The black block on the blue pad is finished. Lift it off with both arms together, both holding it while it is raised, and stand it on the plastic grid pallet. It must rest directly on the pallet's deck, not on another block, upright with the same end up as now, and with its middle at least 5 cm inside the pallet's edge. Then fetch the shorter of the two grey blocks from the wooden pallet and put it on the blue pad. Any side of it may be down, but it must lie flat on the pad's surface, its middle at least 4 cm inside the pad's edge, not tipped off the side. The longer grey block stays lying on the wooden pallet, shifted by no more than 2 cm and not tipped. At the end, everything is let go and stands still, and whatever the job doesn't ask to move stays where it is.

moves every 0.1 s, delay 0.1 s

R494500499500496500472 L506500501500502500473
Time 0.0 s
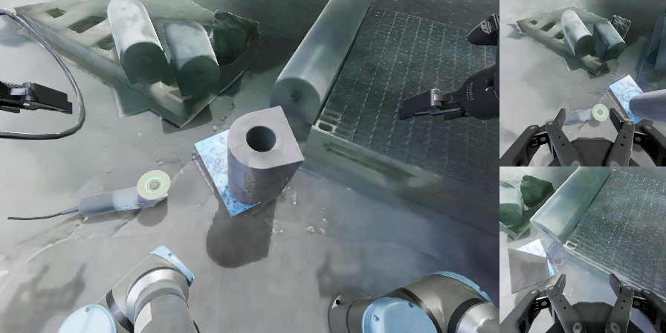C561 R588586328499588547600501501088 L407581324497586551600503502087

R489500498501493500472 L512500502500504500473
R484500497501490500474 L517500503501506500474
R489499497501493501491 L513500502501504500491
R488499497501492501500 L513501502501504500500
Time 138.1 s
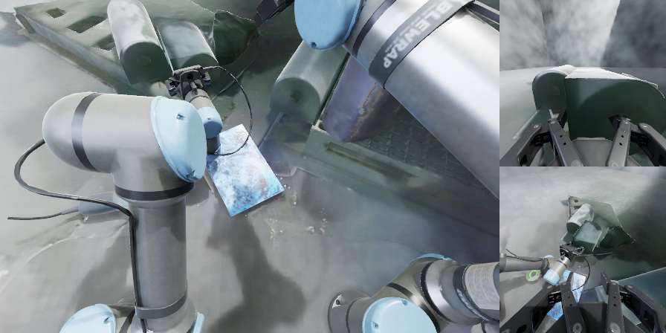C561 R509565377450575544566500575058 L443635422462515591592501538082

L500494500
L500494500
L500494500
L500494500
L500494500
L500494500
L501494500
L502494500501499500500
L504494501501498500500
L507494502501497500500
L510495503502496499500
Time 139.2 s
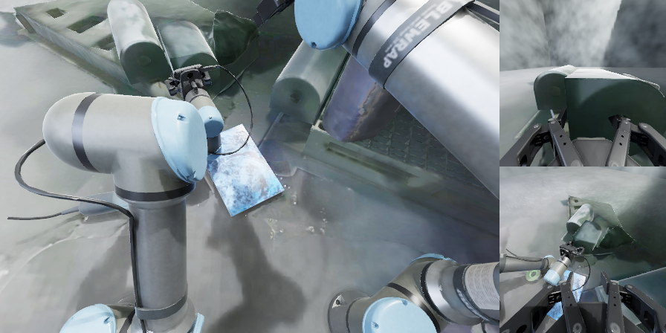C561 R509565377450575544566500575058 L443634423460514590591501541082

L511496503501495499500
L511497503501494499500
L511497503501495500500
L511498503501495500500
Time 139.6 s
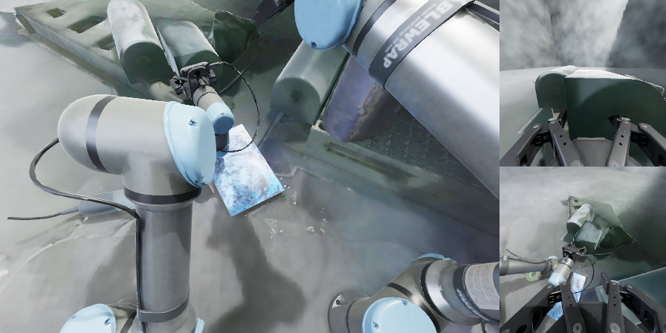C561 R509565377450575544566500575058 L447634423454514587588500547082

L511498504501495500500
L511498504500494500500
L510498504501494500500
L509498503500495500500
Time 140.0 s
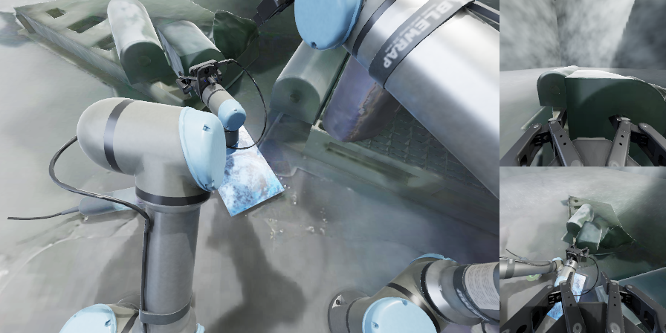C561 R509565377450575544566500575058 L450634424447514584585500553082

L507499503501496500500
L506499503
L505499502501498500500
L501498501
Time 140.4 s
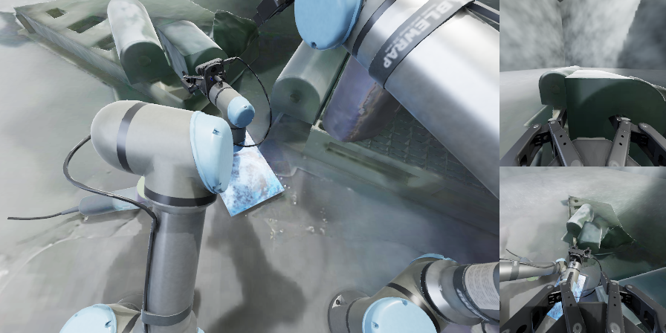C561 R509565377450575544566500575058 L452634425444513582583500556082

L499498500500501499500
L497498498500503499500
L495498497500504499500
L493496496501504500500
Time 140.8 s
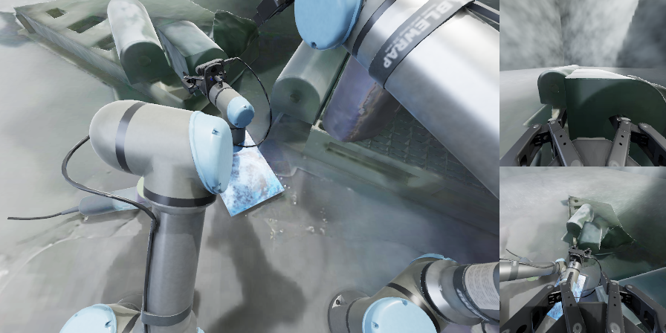C561 R509565377450575544566500575058 L452635425446515583584500554082

L493495496501504500500
L493495496502504500500
L493494496502504500500
L493494496502504500500
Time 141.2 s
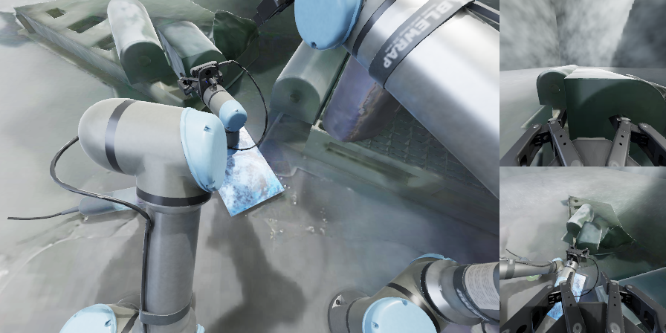C561 R509565377450575544566500575058 L450635423451514586587500550082

L493494495501504500500
L495494497
L496494497501503500500
L496494498501503500500
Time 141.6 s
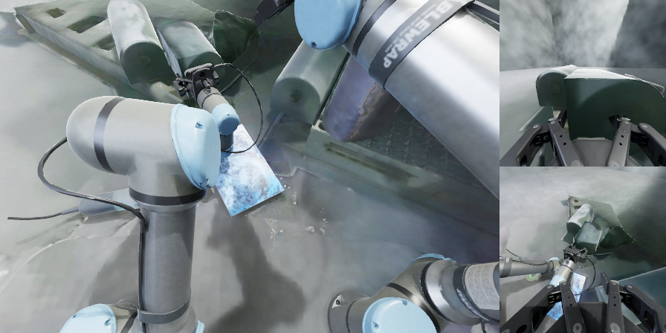C561 R509565377450575544566500575058 L448635423454514588589501547082

L496495497501503499500
L496494497501502499500
L496494497502502499500
L496494497502503500500
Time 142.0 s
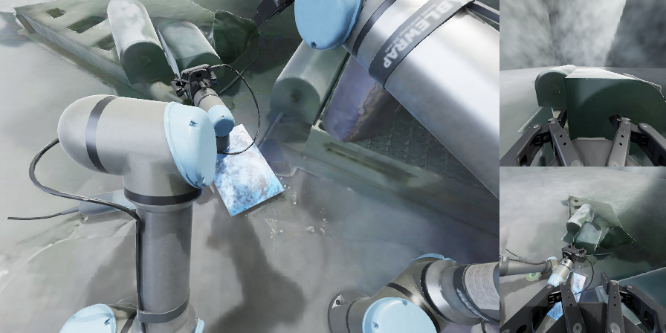C561 R509565377450575544566500575058 L446635422457515589590500544082

L497494498
L498494499
L498493499501501500500
L497494498501502500500
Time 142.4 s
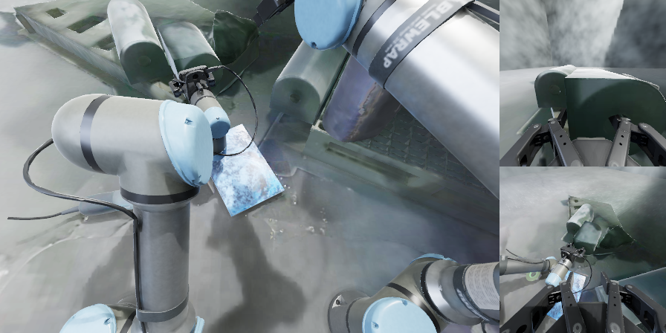C561 R509565377450575544566500575058 L445635421459514590591500542082

L497494498
L497494498
L498494498501502500500
L497494498
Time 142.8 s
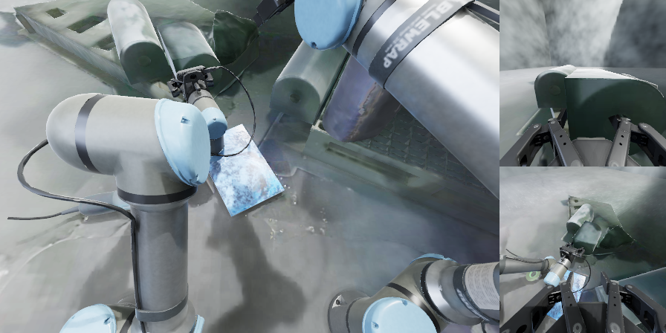C561 R509565377450575544566500575058 L444635421460515591592501540082

L498494498
L498493499502502499500
L498494498
L498493499
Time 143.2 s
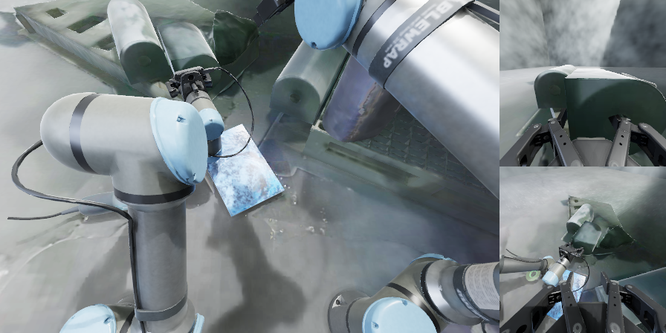C561 R509565377450575544566500575058 L443635420463515592593500538082

L498494499
L498494499502502500500
L498494498
L499494499
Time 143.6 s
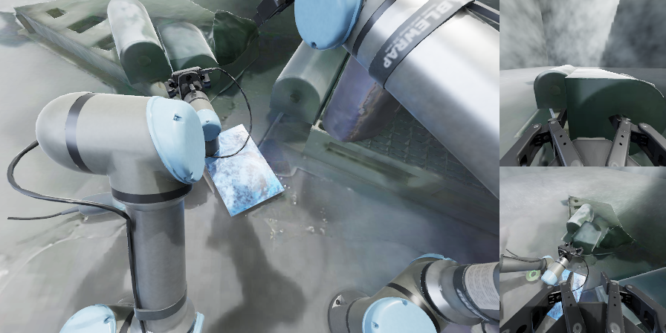C561 R509565377450575544566500575058 L443635420464515592593500536082

L500493499
L500494500
L500494500
L500494500
L500494500
L500494500
L500494500
L501494500
L502494500501499500500
L505494501501497500500
L507494502501496500500
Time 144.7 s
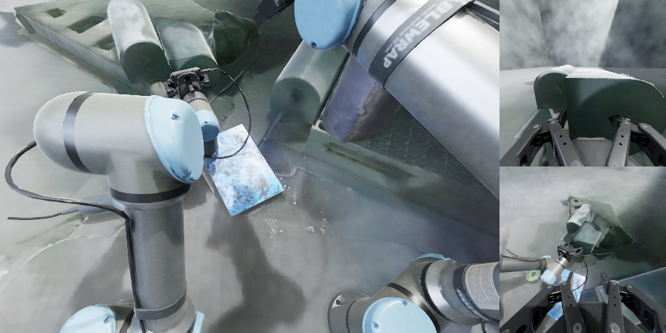C561 R509565377450575544566500575058 L443634420463515592593500538082

L510496503501496500500
L510497503501495500500
L512498503501495500500
L511498503501494500500
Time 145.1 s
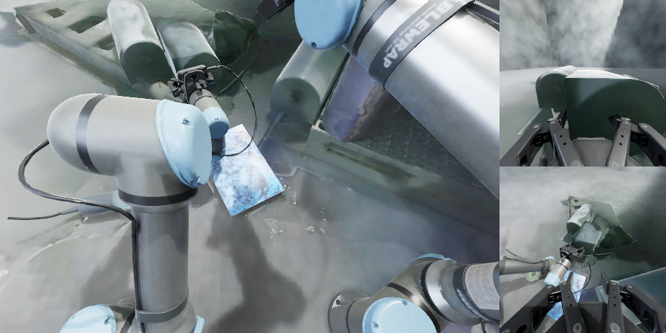C561 R509565377450575544566500575058 L446634421457514589590500544082

L511499503501494500500
L511498504501494499500
L511499504500494499500
L511499505500494500500
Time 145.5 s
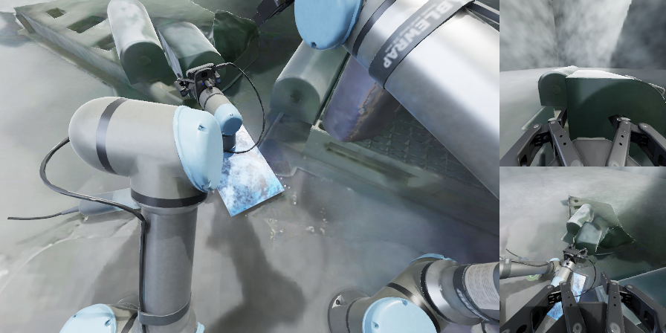C561 R509565377450575544566500575058 L450634422450514586587500550082

L511499505500494500500
L510499505501494500500
L508500504500495500500
L507500503500496500500
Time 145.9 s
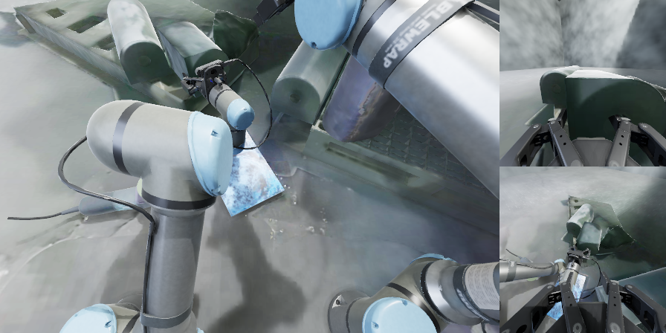C561 R509565377450575544566500575058 L453633423444513582582500557082

L505500502
L503499502501498499500
L501499501
L499499500501500500500
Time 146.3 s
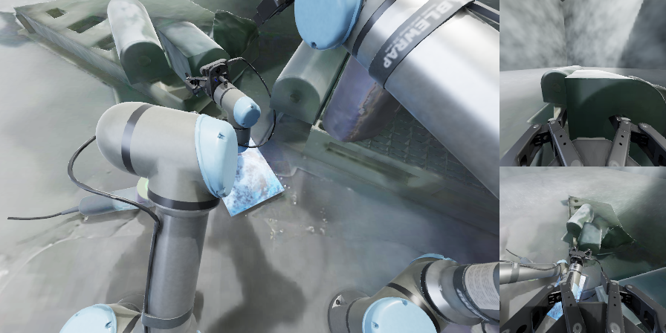C561 R509565377450575544566500575058 L455634423442514580581500559082

L496499498500503500500
L494499497500504500500
L492497495500504500500
L492496495501504500500
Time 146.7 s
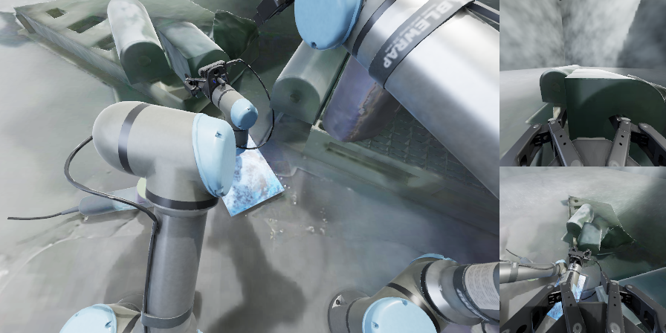C561 R509565377450575544566500575058 L453635423445514582583500555082

L492496495501505500500
L493495495501505500500
L493494495501505500500
L493494495501504500500
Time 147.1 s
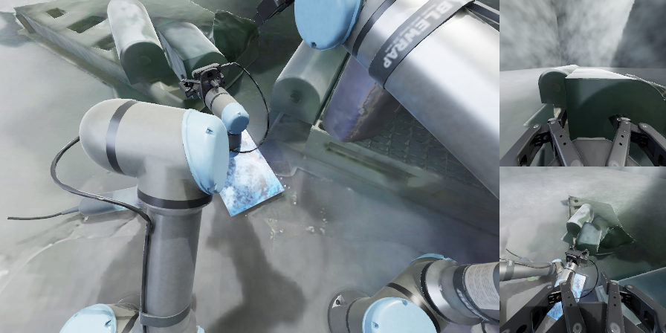C561 R509565377450575544566500575058 L451635421450514585586501550082

L494494496502505499500
L494494496501504499500
L496494497501503499500
L496494497501503500500
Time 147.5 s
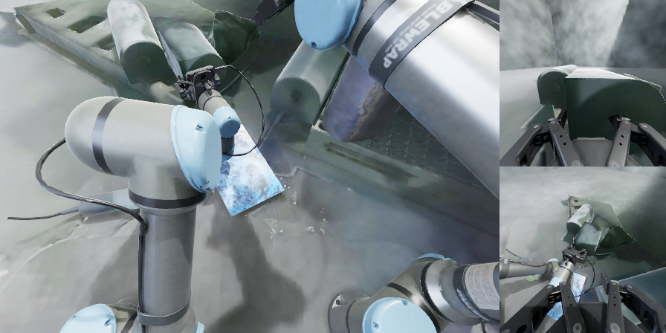C561 R509565377450575544566500575058 L449635420454515588589500546082

L496495497502503500500
L495494497502503500500
L496493497502503500500
L496494497501503500500
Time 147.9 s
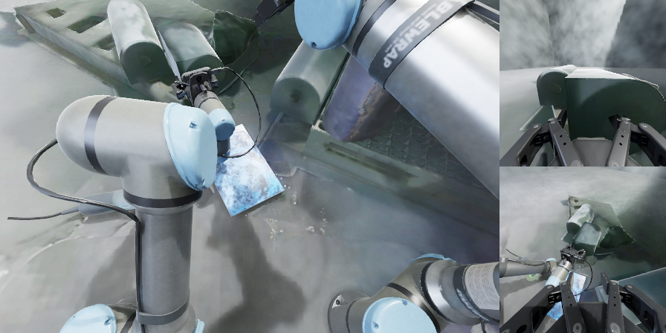C561 R509565377450575544566500575058 L447635419457514589590500543082

L496494497501503500500
L497494498
L497494498502502500500
L497494498
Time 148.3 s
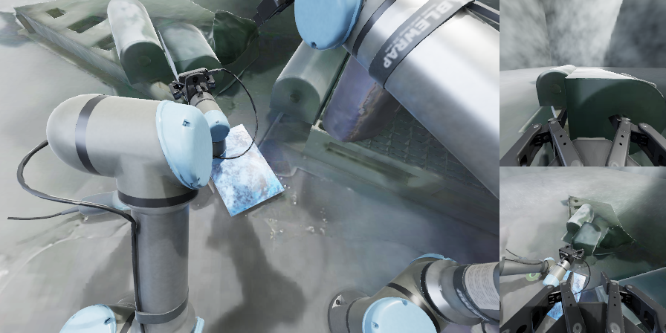C561 R509565377450575544566500575058 L446635418460515590591501540082

L497494498501502500500
L497494498
L498494498501502500500
L499495499
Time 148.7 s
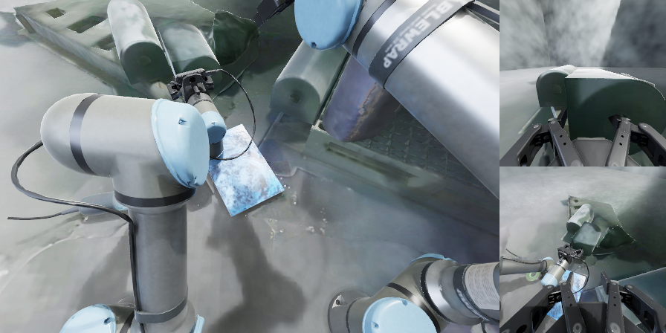C561 R509565377450575544566500575058 L445635418462515591592501539082

L498494499
L498494499502502499500
L498494498
L498494498501502499500
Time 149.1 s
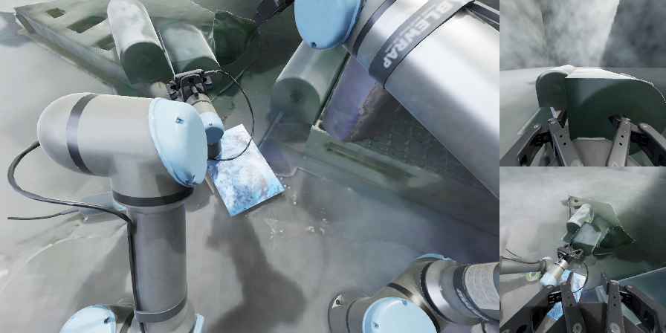C561 R509565377450575544566500575058 L444635418464514592593500537082

L498494498501502500500
L498494499
L499494499
L498494499
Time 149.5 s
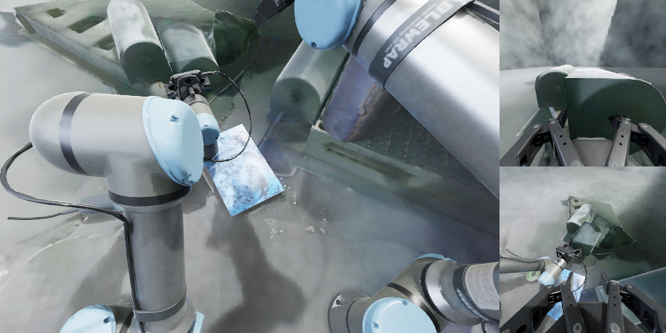C561 R509565377450575544566500575058 L444635417465515593594500535082

L498494499501501500500
L498494499
L499494499
L500495499
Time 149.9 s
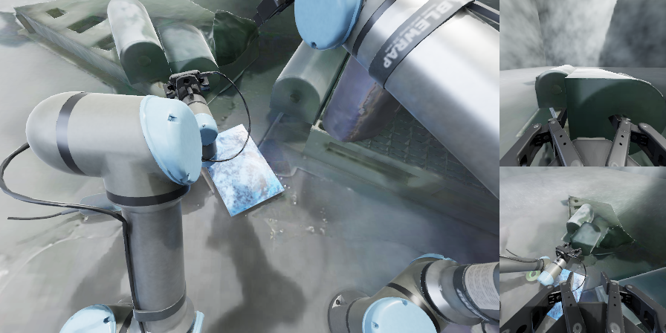C561 R509565377450575544566500575058 L443635417466515593594500534082

L500495499
L500495500
L500495500
L500494500
L500494500
L502494500
L503494501502499500500
L506494502502497500500
L509494503501496499500
L500500500500500500500
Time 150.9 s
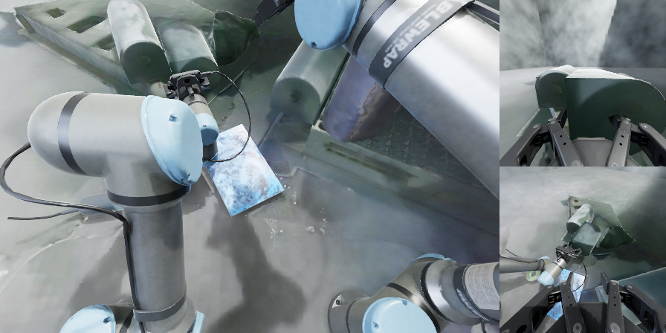C561 R509565377450575544566500575058 L443635417466515593594501534083

L500500500500500500500
L501502499
L501507497
L501505498
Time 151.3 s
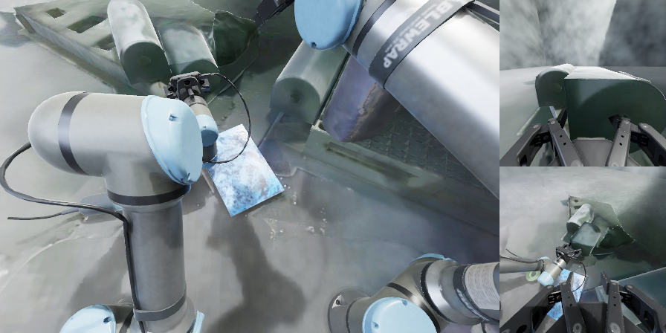C561 R509565377450575544566500575058 L443637416466516593594501534082

L501505497
L502509495
L502509496
L497509496
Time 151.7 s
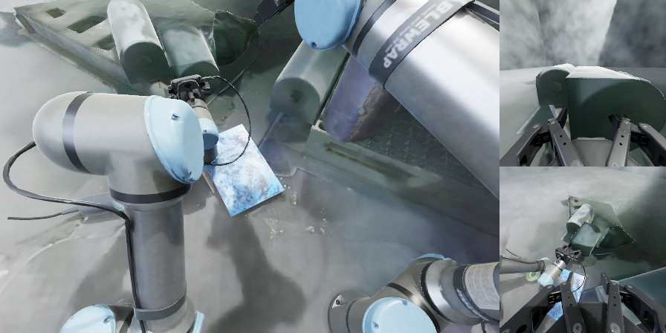C561 R509565377450575544566500575058 L444638415466514593594500535082

L497507498
L497506498
L500503500
L500503500
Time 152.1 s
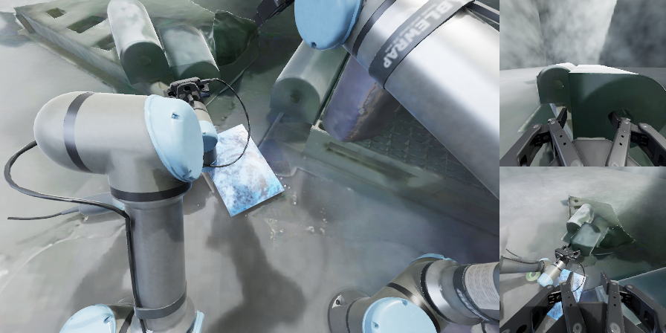C561 R509565377450575544566500575058 L443639415466514593594500535082

L500504501
L500504503
L500504504
L499505503
L499505502
L499505502
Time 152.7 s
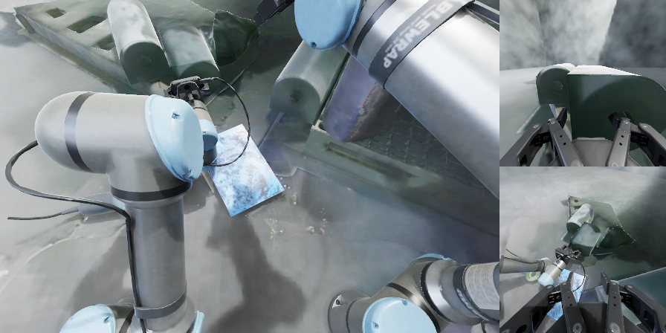C561 R509565377450575544566500575058 L443638416466514593594500535082

L500505503
L500506503
L500506503
L500505502
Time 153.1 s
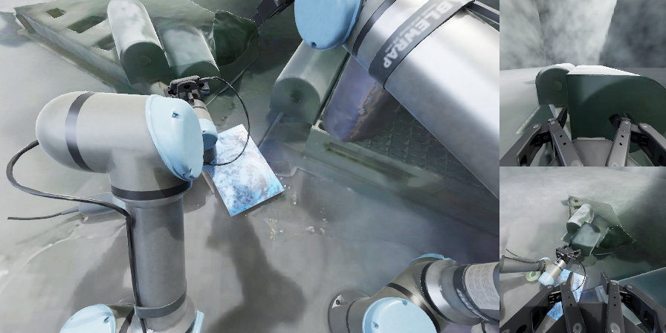C561 R509565377450575544566500575058 L443639416466514593594500535082

L500505501
L500503500
L500501500
L500500500
L499500500500500500500
hold
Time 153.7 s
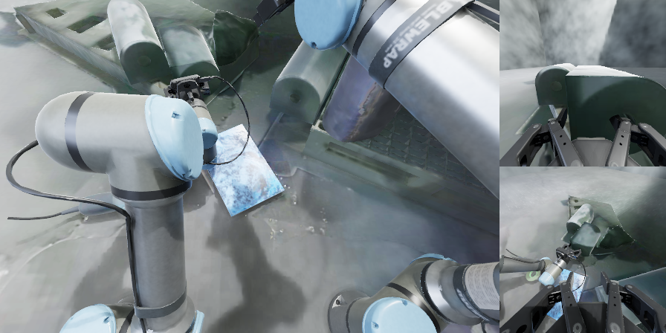C561 R509565377450575544566500575058 L443638417466514593594500535082

hold
L500503500
L500503500
L500503500
L500503500
L500502500
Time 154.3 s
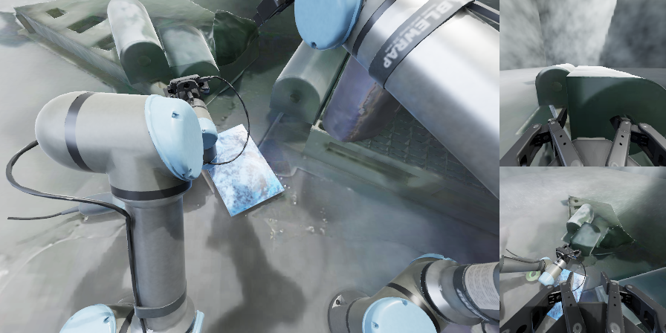C561 R509565377450575544566500575058 L442638417466514593594500535082

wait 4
L501500500
L502500501
L503499501
L503499502
L502498501
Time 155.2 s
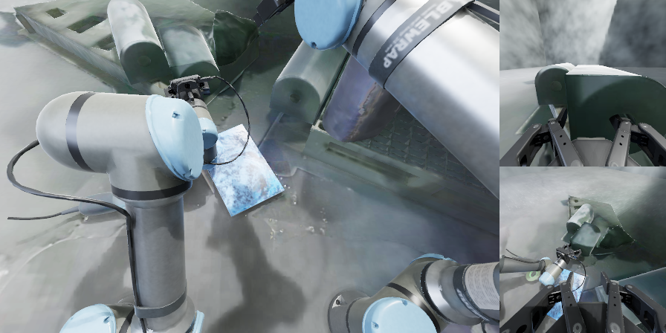C561 R509565377450575544566500575058 L443639417466515593594501535082

L502496502
L502496501
L501495501
L501494500
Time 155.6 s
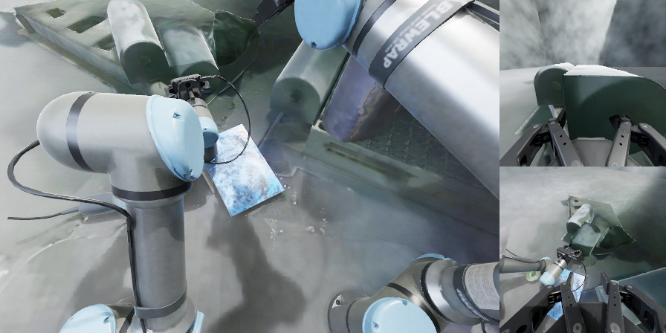C561 R509565377450575544566500575058 L443638417466515593594501535082

L501494500
L501495500
L501496500
L501497500
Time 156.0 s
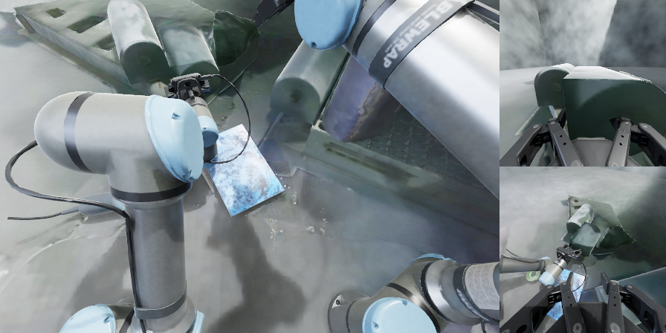C561 R509565377450575544566500575058 L443637417466515593594501535082

L501497500
L501497500
L500497500
L500497500
L500497500
L500497500
L500497500
L500496500
L500495501
L499493501
L498491502
L498490502
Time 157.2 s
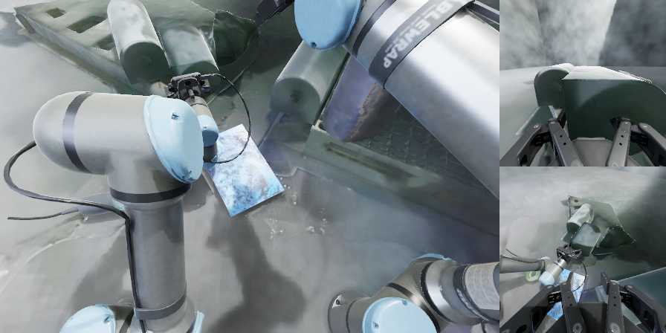C561 R509565377450575544566500575058 L443637418466516593594501534082

L498490503
L498490503
L498490503
L498491502
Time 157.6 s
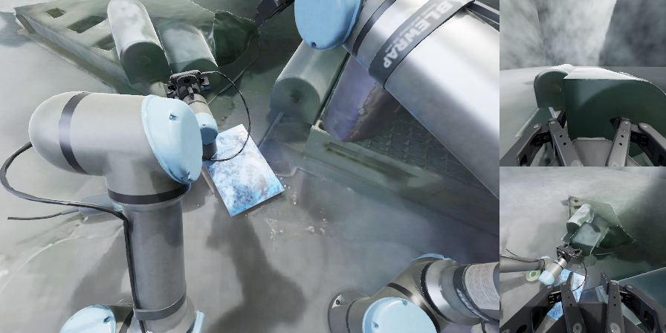C561 R509565377450575544566500575058 L443635418466516593594501534082

L498492502
L498493501
L498494501
L499494501
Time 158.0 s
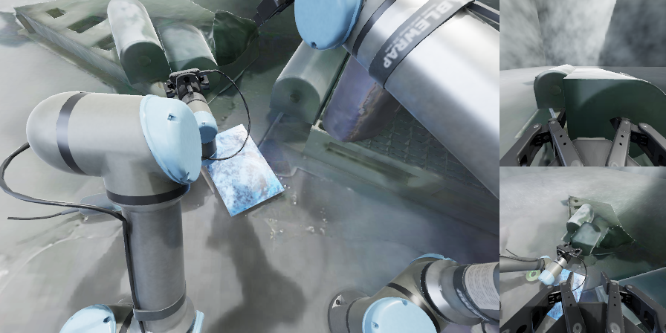C561 R509565377450575544566500575058 L443634419466516593594501534082

L499495500
L499495500
L499495500
L499495500
L499495500
L499495500
L500496501501499500500
L501496501501498500500
L502496501502497500500
L503498501501497500500
L504498502
L503498502501498500500
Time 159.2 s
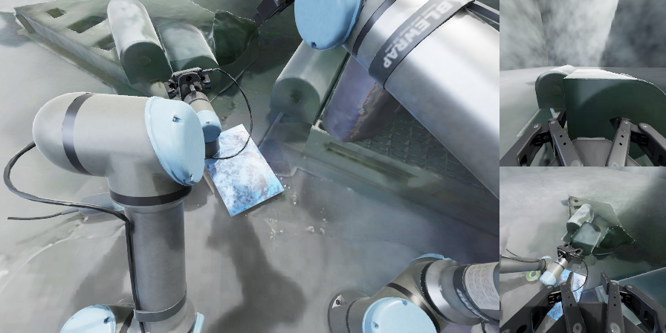C561 R509565377450575544566500575058 L444634419463515592593501538082

L503499502
L503499501501498500500
L502499501501498500500
L502499501501497500500
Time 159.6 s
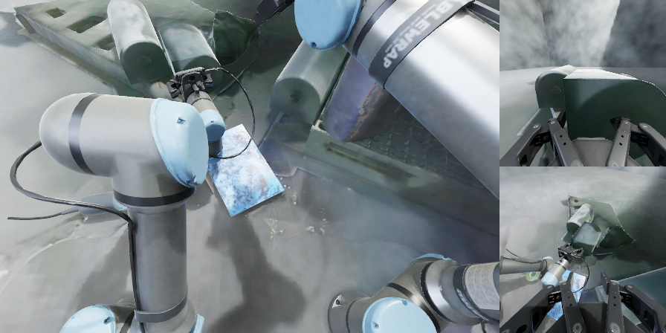C561 R509565377450575544566500575058 L445634419461515591592501539082

L502499501
L501499501
L501499502500498500500
L502499502
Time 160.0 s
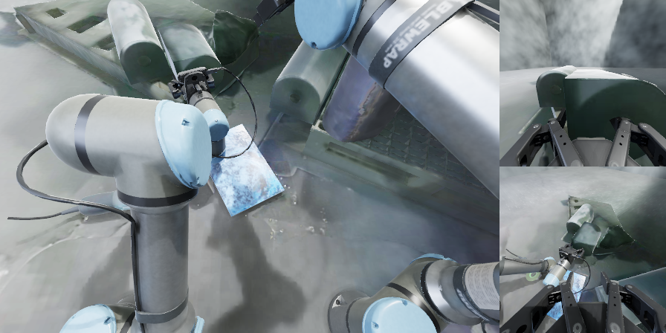C561 R509565377450575544566500575058 L446634419459514590591501541082

L502499502
L502500501500498499500
L502499501
L502499501
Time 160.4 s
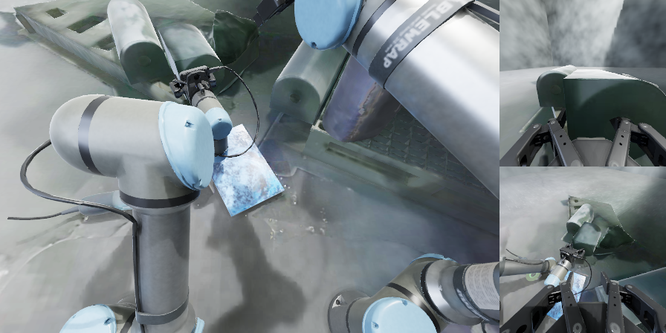C561 R509565377450575544566500575058 L447634419457515589590500543082

L501499501501499500500
hold
hold
L499499501
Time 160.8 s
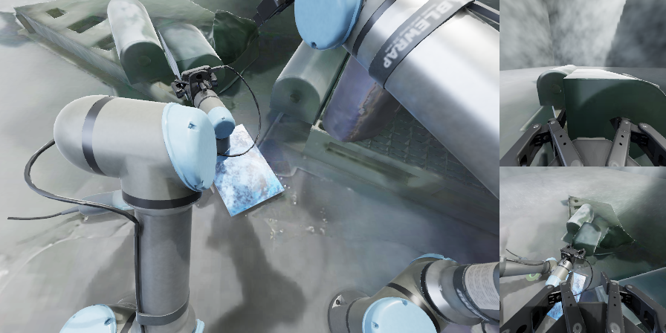C561 R509565377450575544566500575058 L447634419457515589590500544082

L499498501
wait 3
L500499501500499500500
L500500501
L503500502500497500500
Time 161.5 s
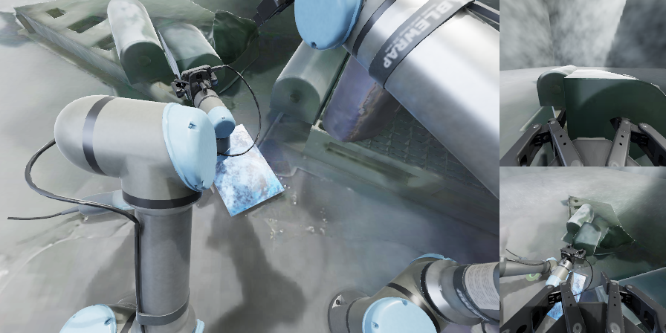C561 R509565377450575544566500575058 L448634420456515589589500545082

L504501502500496500500
L507501503500495500500
L507502502500495500500
L505501502500497500500
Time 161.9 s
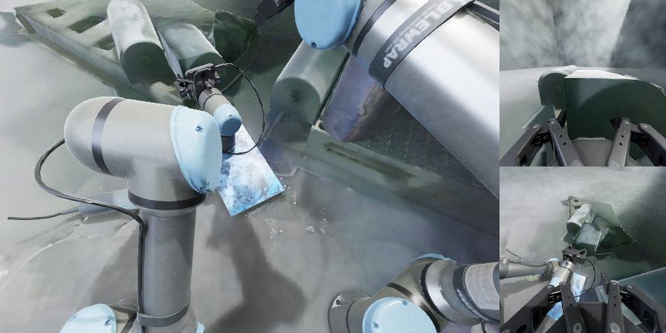C561 R509565377450575544566500575058 L450634420451514586587500549082

L504501501500497500500
L504500501500497500500
L505500502500496500500
L505501503500496501500
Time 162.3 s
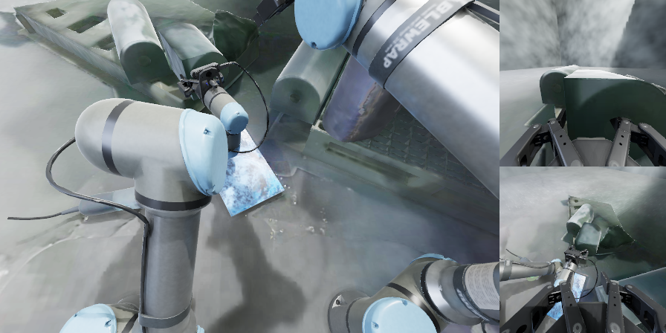C561 R509565377450575544566500575058 L451634421448515584585500553082

L504501503500497501500
L504501503500497500500
L503501502
L503501502500497500500
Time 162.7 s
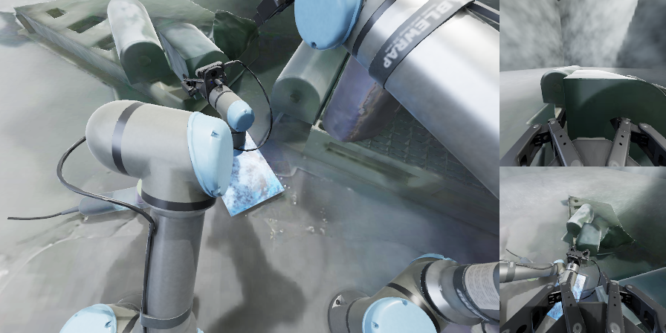C561 R509565377450575544566500575058 L453634422445514582583500556082

L502501501
L502501501500497500500
L502501501
L502501502
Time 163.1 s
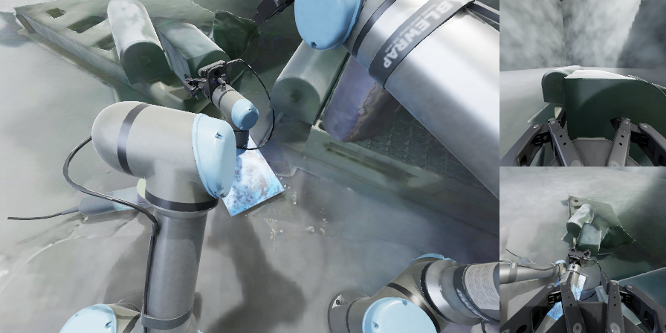C561 R509565377450575544566500575058 L454634422443514581582500558082

L502501501500498500500
hold
L501500501
L501500501500499500500
